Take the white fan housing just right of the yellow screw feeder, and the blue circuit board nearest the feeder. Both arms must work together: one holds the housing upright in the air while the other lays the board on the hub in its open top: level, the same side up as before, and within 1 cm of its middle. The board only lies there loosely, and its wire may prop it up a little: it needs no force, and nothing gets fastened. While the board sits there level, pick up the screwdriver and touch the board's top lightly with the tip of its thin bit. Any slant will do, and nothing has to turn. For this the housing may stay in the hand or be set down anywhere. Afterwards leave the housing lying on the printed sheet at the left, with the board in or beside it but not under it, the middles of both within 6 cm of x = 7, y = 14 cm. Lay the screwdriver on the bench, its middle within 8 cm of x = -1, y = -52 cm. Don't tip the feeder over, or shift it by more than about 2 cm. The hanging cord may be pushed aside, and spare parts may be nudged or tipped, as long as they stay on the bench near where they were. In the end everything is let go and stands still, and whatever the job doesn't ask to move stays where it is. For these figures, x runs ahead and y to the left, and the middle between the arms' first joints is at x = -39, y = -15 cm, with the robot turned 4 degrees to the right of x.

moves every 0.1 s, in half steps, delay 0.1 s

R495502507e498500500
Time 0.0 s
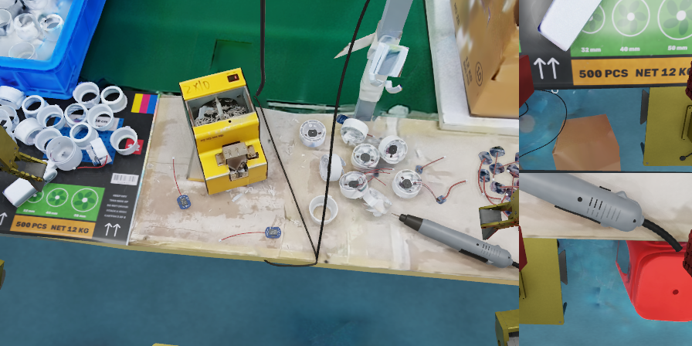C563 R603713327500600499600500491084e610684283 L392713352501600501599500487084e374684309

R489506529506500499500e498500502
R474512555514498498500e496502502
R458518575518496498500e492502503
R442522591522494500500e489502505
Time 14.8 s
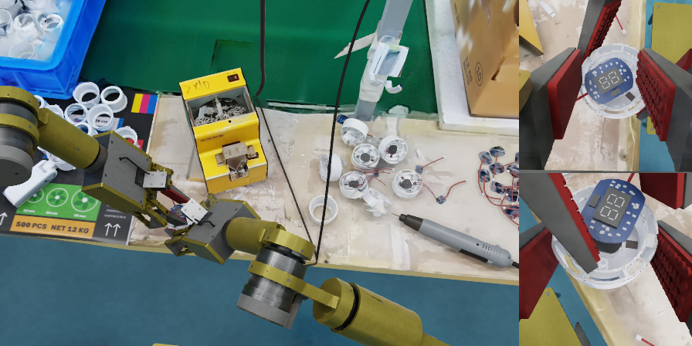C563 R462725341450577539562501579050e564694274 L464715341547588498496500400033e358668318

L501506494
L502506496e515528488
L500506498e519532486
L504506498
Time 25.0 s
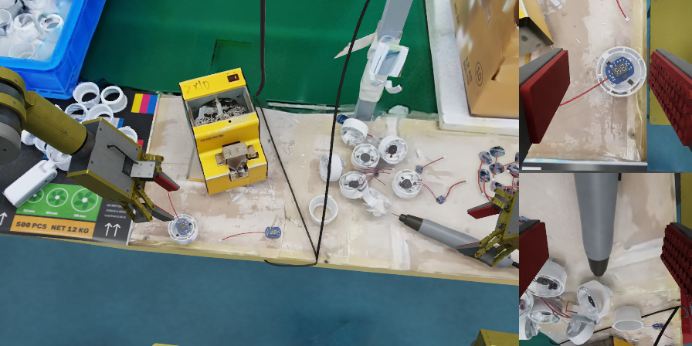C563 R589723334463591518457500410066e602696270 L460713343546589495488501401050e360669318

R502516504503500508495 L504524496500516502508
R502516504503500508500 L503524494500514502505
R500516504503502508500e485508492 L503524494500514502506
R500516504503502508500e481506494 L504524496500516502500
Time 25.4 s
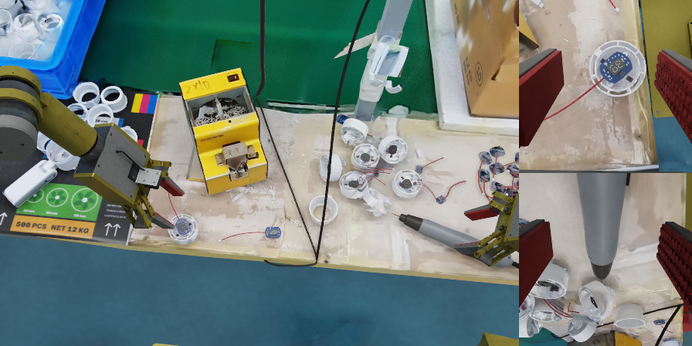C563 R590726335457588520457500410061e602697267 L461719342543590490476501403056e361669318

R498514504503500508494 L504526496500516502506
R500514502503500508494 L504524496500514502505
R500516504503500506494 L504524496500514502506
R500518504502500504500 L504524496500516502505e522514498
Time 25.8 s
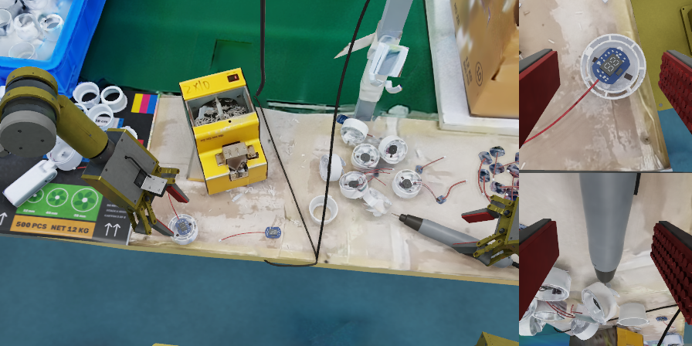C563 R589729336453585522457500410055e600698265 L461724341540590485464500407060e364670319

R498516502 L504524496500516502506e524516495
R498516500e484504498 L507524493500514500505
R498516500e482504500 L504524496500510500505
R494516501 L504524496
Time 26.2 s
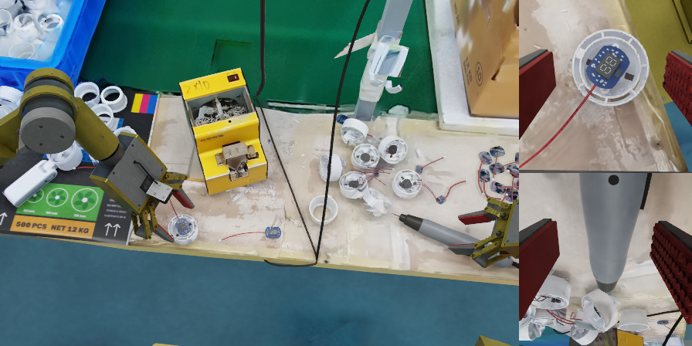C563 R589733336452585523458500409055e599699263 L462729340538591481454500411065e368672318

R496514500 L504524498
R498512500 L504526498e513524487
R500512500 L504522498e515524486
R500510500 L504518498
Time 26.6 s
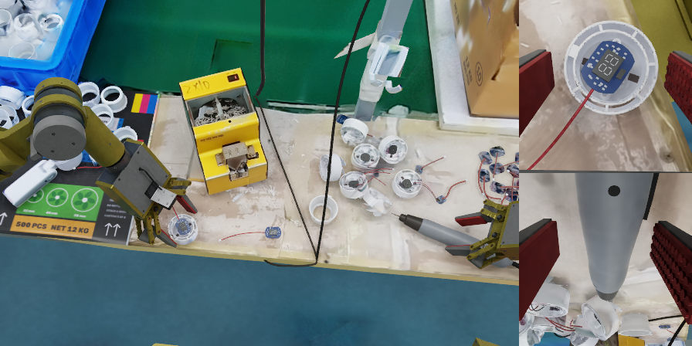C563 R589735336452585523457500410055e597700262 L463735340538591481454500411065e369675317

R500510500 L502516498
R500510500e486500502 L502516498
R500506500500500500493e486500504 L500508498500500500493
R498500500500500502493 L500502498500500500493
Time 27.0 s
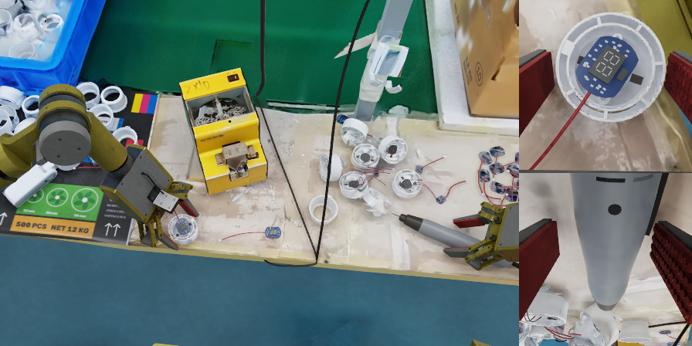C563 R588737336452585523458500409052e596701262 L463737339538591481454500411065e369677315

R500500500500500500487 L500500500500500500487
R500500500500500500487 L500500500500500500487
R500500500500500500487 L500500500500500500487
R500500500500500500487 L500500500500500500487
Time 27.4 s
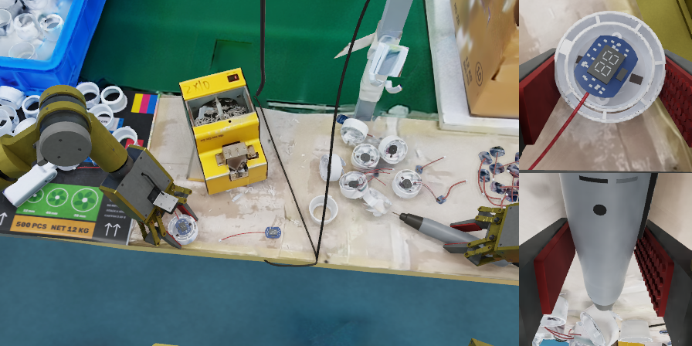C563 R589737336452585523457500410032e596700262 L463737339538591481454500411051e369677315

R500500500500500500487 L500500500500500500493
R500500500500500500487 L500500500500500500493
R500500500500500500493 L500500500500500500493
R500500500500500500493
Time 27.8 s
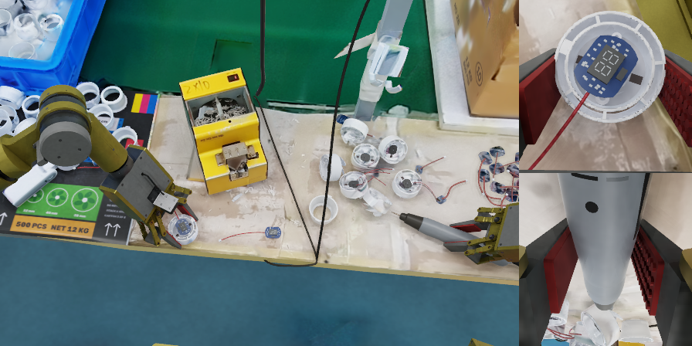C563 R589737337452585523457500410030e596700262 L463737339538591481454500411051e369677315

R500490500500500500493 L500494500
R500480500 L500486500
R500476500 L502482500e512502501
R500476500 L502482500e512502501
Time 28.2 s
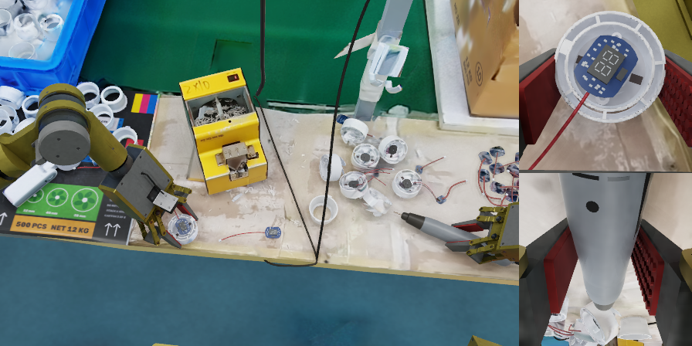C563 R589734336452585522458500409030e596700264 L463735339537591481454500411051e370677316

R498476498500496498490 L506482499
R496476498500490498490 L504482500
R498476498500484496490 L506482499500496500490
R498476496499482494490e504480532 L506482499500494500490
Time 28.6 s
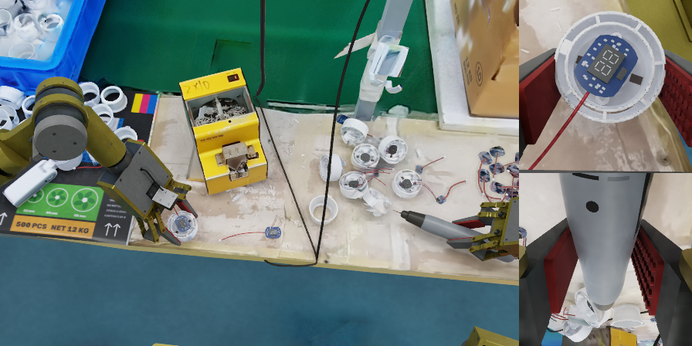C563 R588729335452586518464500407030e597697268 L464732339538591481455500411051e371676316

R496476496500482496490e502480532 L506482497500494500490
R494474497500482496490 L508482499500494500490
R495476494499480494490 L508484499500494500490
R495476494500480496490 L508484497500494500490
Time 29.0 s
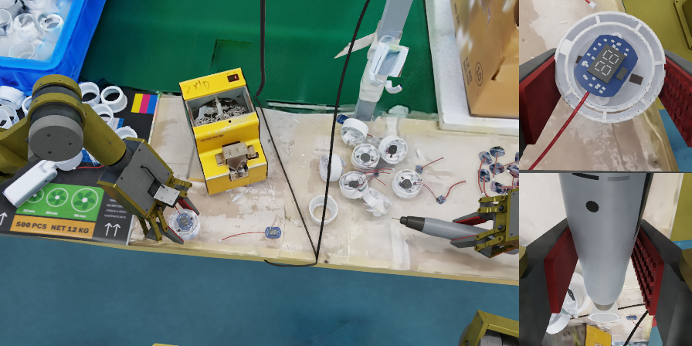C563 R586724334453588511478500402030e599693274 L465728339539591483460500408051e372676317

R498476496500482496490 L508484497500494500490
R498476496499482494490 L510484499
R495478494499482494490 L508484499500496500490
R496478496500482496490 L508484497500494500490
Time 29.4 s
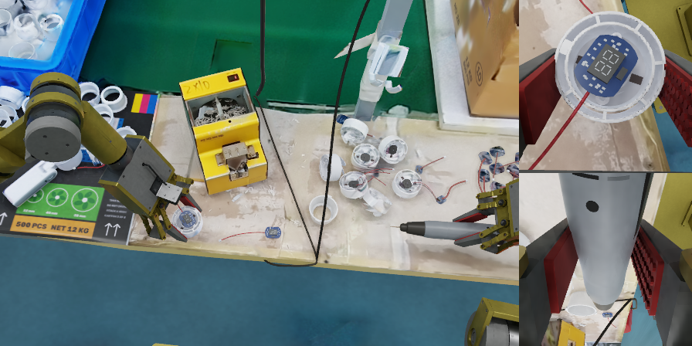C563 R585719332455589503492500400030e601690278 L467724338539591484464500407051e373675317

R498488498500490498490 L504490498
Re510498499
Re510500497
hold
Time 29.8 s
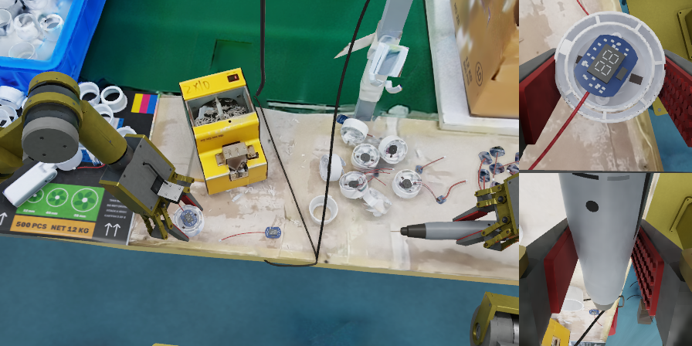C563 R585718332456590501497500400030e602688280 L467723338539591485465500406051e373675318

hold
hold
R492496503e498498504
R471490511498498500490e493492513
R444484522496494500490e485482526
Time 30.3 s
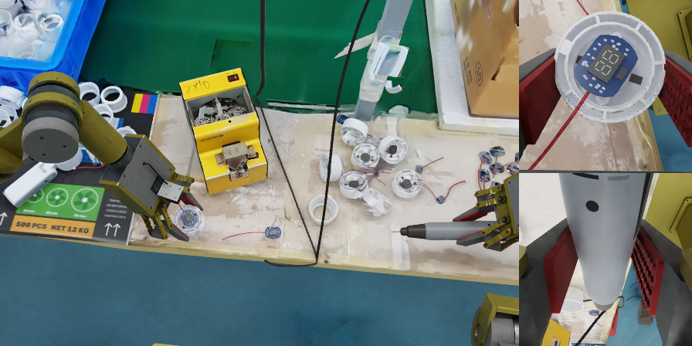C563 R583717333456590500497499400030e601687282 L467723338539591485465500406051e373675318

R421474529494492499490e476474537
R399468529493492495490e469466546
R382462527493492491490e463458550
R374456522493490487490e456448555
